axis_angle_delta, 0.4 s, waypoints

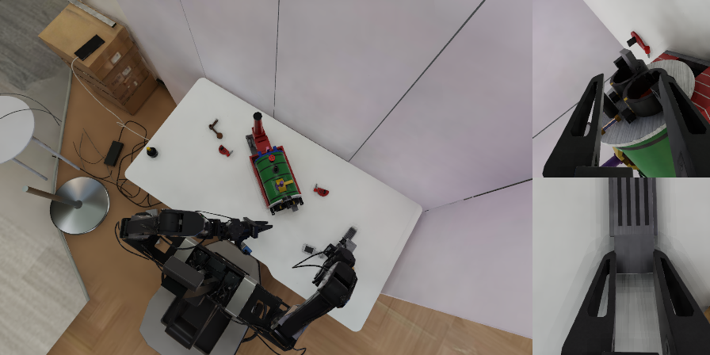R 375 -391 15, 67 -8 -74, -13 -99 0, 25. L 283 -87 103, 62 -66 -42, 11 61 -79, 39. Camera 165 -159 1323, 22 14 -97, 53 -85 0

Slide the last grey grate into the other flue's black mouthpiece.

right position: -0.4 1.4 2.5; rotation: -0.09 0.14 0.99 4.3; gripper: 0.0
left position: -1.6 2.5 1.3; rotation: -0.54 0.84 -0.01 15.9; gripper: 4.0
